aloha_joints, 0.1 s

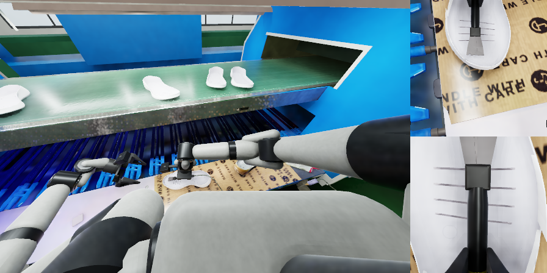R joints -40 -5 -84 -86 20 71 -20, 332 172 -342, 0 17 -98, 100 6 1, 11. L joints 47 70 47 -105 36 -20 -94, 317 362 -265, 4 -79 -61, -100 -6 1, 89. Torso joints 709. Base. Camera 63 61 240, 69 0 -72, 0 -100 0
[0.817, 1.220, 0.819, -1.824, 0.620, -0.351, -1.649, 0.99, -0.698, -0.092, -1.462, -1.497, 0.344, 1.240, -0.344, 0.13, 0.709, 0.000, 0.000, 0.000]

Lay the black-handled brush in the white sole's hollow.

[0.817, 1.220, 0.819, -1.824, 0.620, -0.351, -1.649, 1.00, -0.692, -0.092, -1.462, -1.496, 0.342, 1.239, -0.344, 0.40, 0.709, 0.000, 0.000, 0.000]
